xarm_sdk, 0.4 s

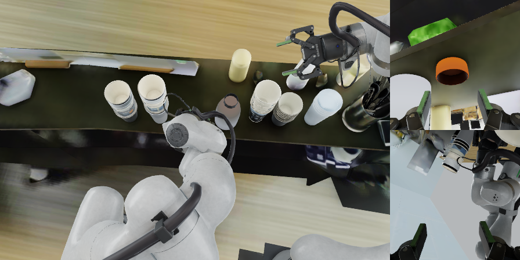R 570 -103 721, -34 91 -23, -77 -41 -49, 79. L 476 114 385, 50 -10 -86, 26 96 4, 72. Camera 56 46 1539, 30 6 -95, 19 -98 0
right.set_servo_cartesian([570.5, -102.7, 720.7, -115.2, 56.9, -1.0])
right.set_gripper_position(743)
left.set_servo_cartesian([475.7, 114.0, 384.6, 177.1, 30.5, 163.4])
left.set_gripper_position(678)

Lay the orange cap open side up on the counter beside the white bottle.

right.set_servo_cartesian([570.3, -102.5, 720.5, -115.1, 56.9, -1.0])
right.set_gripper_position(744)
left.set_servo_cartesian([407.9, 104.8, 447.5, 179.8, 29.2, 164.3])
left.set_gripper_position(673)
